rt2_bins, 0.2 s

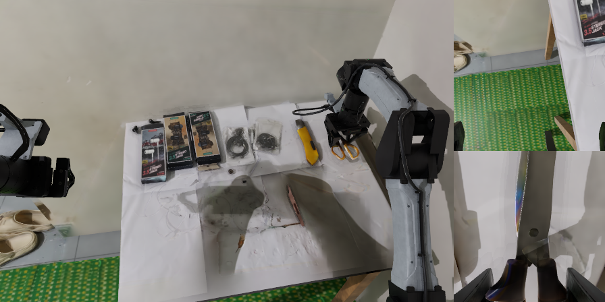R 479 -343 40, -4 0 -100, 12 -99 -1, 52. L 277 356 246, 50 0 -87, -8 -100 -4, 97. Camera -75 41 742, 61 -6 -79, -9 -100 0

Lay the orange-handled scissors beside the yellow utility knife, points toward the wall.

0 128 128 125 128 128 126 226 128 128 128 128 128 128 1
